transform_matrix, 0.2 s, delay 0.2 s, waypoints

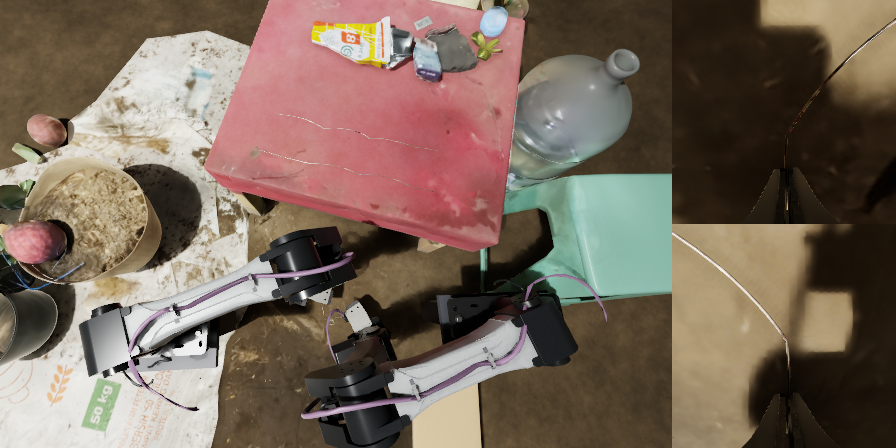R -69 -102 -343, -1 0 -100, 50 -86 0, 1. L 79 83 -349, 0 0 -100, -95 32 0, 1. Camera 56 1 563, 23 -3 -97, -5 -100 2
right matrix: 0.864 0.503 -0.005 -0.069 0.503 -0.864 0.001 -0.102 -0.004 -0.003 -1.000 -0.343; gripper: 0.001
left matrix: -0.321 -0.947 -0.003 0.079 -0.947 0.321 0.001 0.083 0.000 0.003 -1.000 -0.349; gripper: 0.001

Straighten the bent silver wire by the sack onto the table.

right matrix: 0.861 0.509 -0.002 -0.068 0.509 -0.861 0.000 -0.102 -0.002 -0.001 -1.000 -0.303; gripper: 0.000
left matrix: -0.320 -0.947 0.001 0.079 -0.947 0.320 0.007 0.083 -0.007 0.002 -1.000 -0.309; gripper: 0.000
